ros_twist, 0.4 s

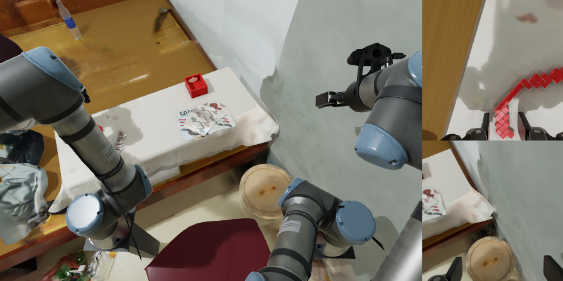R 265 -317 428, 48 3 -87, 1 -100 -3, 87. L 458 643 20, -1 0 -100, -70 -71 1, 34. Camera -169 0 963, 51 3 -86, 3 -100 -2

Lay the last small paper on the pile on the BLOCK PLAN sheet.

right_twist: {linear: {x: 0.000, y: 0.000, z: 0.000}, angular: {x: 0.00, y: 0.00, z: 0.00}}
right_gripper: {position: 0.087}
left_twist: {linear: {x: -0.001, y: -0.001, z: 0.048}, angular: {x: 0.00, y: 0.00, z: 0.00}}
left_gripper: {position: 0.034}
